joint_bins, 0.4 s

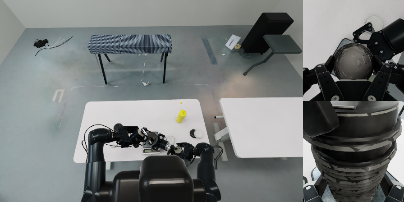R joints 53 -12 -29 70 71 32 11, 349 -11 65, 46 78 -44, 86 -50 0, 84. L joints -90 6 19 -87 -113 26 -19, 351 -13 167, 24 -40 -88, -86 -51 0, 76. Camera 56 4 1252, 49 -1 -87, -2 -100 1

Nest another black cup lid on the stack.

128 128 128 128 128 128 128 228 133 125 131 134 135 124 133 210
